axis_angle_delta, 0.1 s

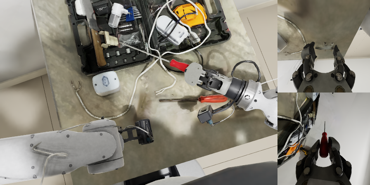R 356 -173 182, 66 74 -14, -29 42 86, 25. L 222 91 59, -1 0 -100, -100 7 1, 57. Camera 224 11 814, 17 -5 -98, -28 -96 0

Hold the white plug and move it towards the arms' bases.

right position: 0.0 0.0 0.0; rotation: -0.19 -0.57 -0.80 0.1; gripper: 0.0
left position: 4.3 1.6 3.2; rotation: -0.56 -0.63 -0.54 6.3; gripper: 1.7
